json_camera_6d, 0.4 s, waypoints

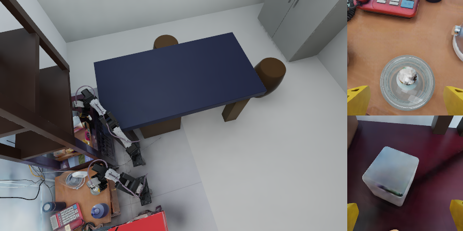R -781 -45 1544, -79 45 41, -35 -89 30, 94. L -571 523 1371, -58 73 37, -67 -68 30, 71. Camera 1568, 0 -42 -91
{"right": {"position": [-0.781, -0.045, 1.544], "rotation": [-0.495, -0.096, -0.863, -0.351, -0.887, 0.300], "gripper": 0.094}, "left": {"position": [-0.571, 0.523, 1.371], "rotation": [-0.466, 0.073, -0.882, -0.671, -0.679, 0.299], "gripper": 0.071}}

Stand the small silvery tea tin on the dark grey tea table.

{"right": {"position": [-0.798, -0.024, 1.567], "rotation": [-0.447, -0.125, -0.886, -0.353, -0.886, 0.302], "gripper": 0.094}, "left": {"position": [-0.594, 0.554, 1.399], "rotation": [-0.468, 0.064, -0.881, -0.663, -0.685, 0.303], "gripper": 0.070}}
